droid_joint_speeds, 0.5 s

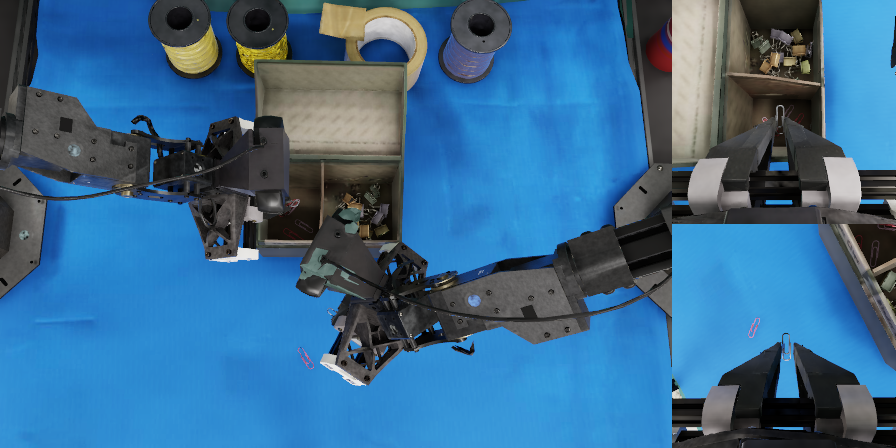R joints 17 14 18 -16 33 59, -105 -10 81, 3 46 -89, 86 -46 -21, 7. L joints 3 -2 41 2 13 1, 23 61 104, 4 -61 -79, -100 -2 -3, 7. Camera -159 11 781, 23 -2 -97, 1 -100 2

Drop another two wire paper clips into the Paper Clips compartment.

[-0.27, -0.15, 0.07, 0.05, -0.26, 0.01, 1.00, 0.00, -0.02, 0.01, 0.00, 0.01, 0.00, 1.00]
